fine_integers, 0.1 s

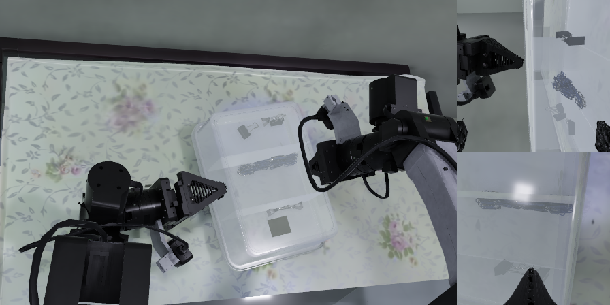R 373 -201 109, 12 23 -97, 20 -96 -20, 0. L 329 -13 95, 17 -98 -9, 1 9 -100, 94. Camera 144 205 872, 30 -30 -90, -9 -95 29
37326,-20104,10916,-28999,-2708,-2110,0,32903,-1277,9543,-1610,22215,-20220,9400

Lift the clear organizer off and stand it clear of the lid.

37447,-20098,11136,-28999,-2661,-2134,0,33105,-1084,8980,-2413,22520,-20091,9397
